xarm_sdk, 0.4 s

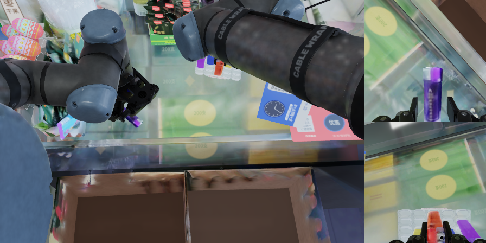R 603 -137 80, 0 0 -100, 22 98 0, 23. L 488 113 15, 0 0 -100, -74 68 0, 40. Camera 75 -6 751, 46 -3 -89, -4 -100 1
right.set_servo_cartesian([602.7, -137.5, 80.4, 180.0, 0.3, 167.3])
right.set_gripper_position(227)
left.set_servo_cartesian([488.4, 112.8, 15.4, 179.9, 0.1, -132.7])
left.set_gripper_position(387)

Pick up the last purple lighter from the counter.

right.set_servo_cartesian([603.0, -137.2, 79.0, 180.1, 0.2, 167.4])
right.set_gripper_position(1)
left.set_servo_cartesian([488.4, 112.8, 15.7, 179.9, 0.1, -132.7])
left.set_gripper_position(384)
